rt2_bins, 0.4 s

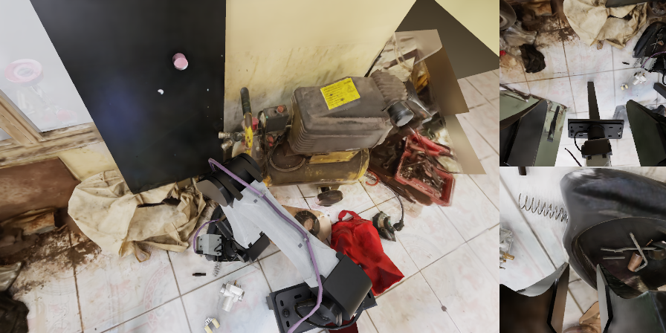R 196 -111 104, 17 32 -93, 97 -21 10, 30. L 281 277 768, 47 1 -88, 2 -100 0, 87. Camera 54 -5 1014, 42 -25 -87, -26 -95 14

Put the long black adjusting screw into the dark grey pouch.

0 103 186 120 108 151 137 167 128 128 128 128 128 128 0
